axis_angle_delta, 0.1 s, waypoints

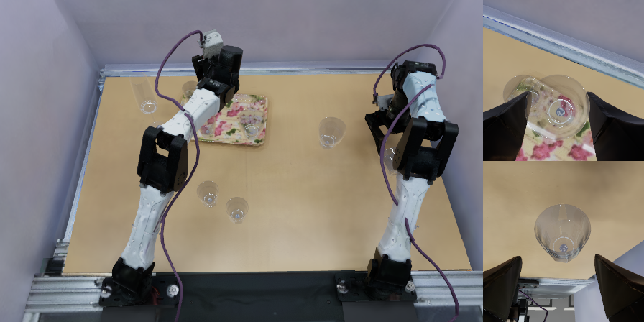R 387 -419 71, -17 -3 -99, 19 -98 0, 82. L 629 129 158, 87 37 -34, 40 -92 2, 62. Camera -160 36 972, 49 0 -87, -2 -100 -1

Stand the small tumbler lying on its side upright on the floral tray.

right position: 0.4 -0.6 -2.4; rotation: -0.14 -0.99 -0.07 1.3; gripper: 8.3
left position: 0.0 -0.5 -3.5; rotation: 0.15 0.27 -0.95 1.0; gripper: 5.1
